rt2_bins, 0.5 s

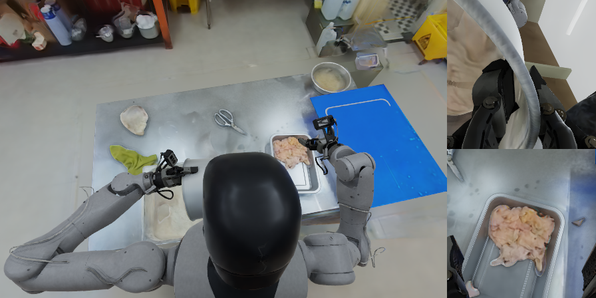R 455 -344 250, 79 22 -57, 27 -96 0, 121. L 293 125 328, 17 -98 10, 25 15 96, 8. Camera 11 32 1120, 42 -1 -91, -4 -100 -1

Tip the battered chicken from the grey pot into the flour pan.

0 128 128 128 128 128 128 0 134 124 142 67 126 128 255
